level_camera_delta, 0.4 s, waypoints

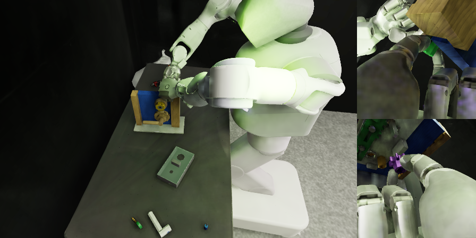R -78 669 876, -22 7 -97, -10 -99 -5, 13, tips -47 -80 195, -46 -101 195, -29 -73 101, -9 -76 96, 11 -84 87. L -52 610 795, -9 75 66, -100 -6 -7, 13, tips -41 85 192, -42 107 192, -23 80 98, -2 81 92, 15 86 84. Camera 826, 0 72 70, 100 0 0

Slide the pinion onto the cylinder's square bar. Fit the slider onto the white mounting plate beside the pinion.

R502496487500500500487t500500500i500500500 L500498500500500500487t500500500i500500500m500500500
